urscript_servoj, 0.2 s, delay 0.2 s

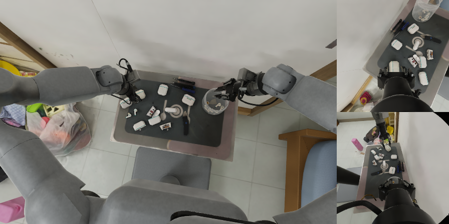R joints 47 43 -109 96 61 -11 -35, 459 -121 150, 4 50 -87, 100 -9 -1, 22. L joints -35 -39 108 -99 -76 30 7, 432 228 32, 14 -22 -97, -84 -54 0, 60. Camera 158 34 1023, 21 4 -98, 16 -99 0
servoj([0.8127, 0.7550, -1.9049, 1.6760, 1.0724, -0.1944, -0.6024]) # right
rq_move(192) # right
servoj([-0.6048, -0.6866, 1.8813, -1.7286, -1.3190, 0.5195, 0.1300]) # left
rq_move(82) # left

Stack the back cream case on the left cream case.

rq_move(194) # right
servoj([-0.7890, -0.5846, 1.9394, -1.8529, -1.3057, 0.6002, 0.1850]) # left
rq_move(80) # left
